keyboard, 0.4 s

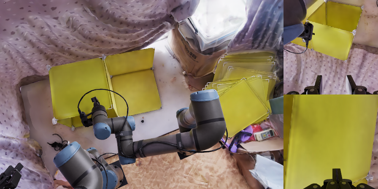R -261 1173 283, -29 71 64, -27 -71 65, 0. L -461 808 -57, 11 71 70, -91 36 -23, 41. Camera 1606, 0 96 26, 100 0 0

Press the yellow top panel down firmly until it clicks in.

R> a79 r6 w63 k18 q4 l9 L> x1
